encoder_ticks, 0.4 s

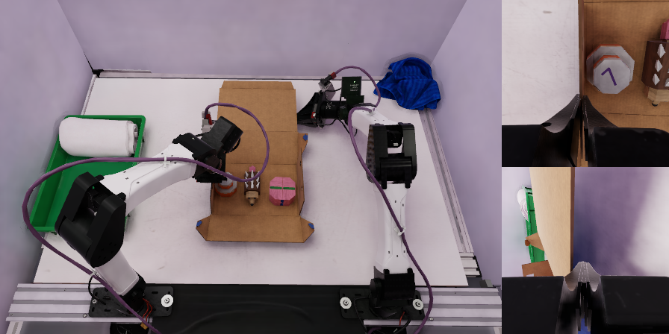R joints 4 147 111 -7 -59 36, 553 -118 41, 34 87 -35, 12 -41 -90, 0. L joints -39 95 70 -42 -20 -32, 307 120 92, 51 5 -86, -2 -100 -6, 3. Camera -178 9 943, 52 1 -85, 1 -100 0
2091,3721,3312,1968,1382,2459,0,1606,3131,2846,1570,1820,1682,3

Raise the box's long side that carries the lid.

2100,3574,3156,2017,1272,2311,0,1607,3140,2837,1581,1819,1683,0
